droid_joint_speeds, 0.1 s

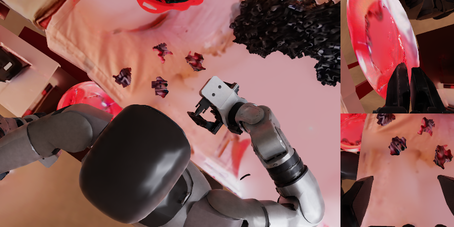R joints -47 -45 41 -34 43 60 32, 194 15 104, -3 70 -71, 100 0 -4, 74. L joints 61 41 13 6 86 -38 29, -26 248 -34, 50 -32 -81, -75 32 -59, 2. Camera -13 -57 1072, 14 11 -98, 61 -80 0

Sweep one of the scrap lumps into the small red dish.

[-0.16, 0.19, 0.23, 0.22, -0.15, -0.12, 0.11, 0.10, -0.07, -0.03, 0.02, -0.19, -0.15, -0.01, -0.31, 1.00]
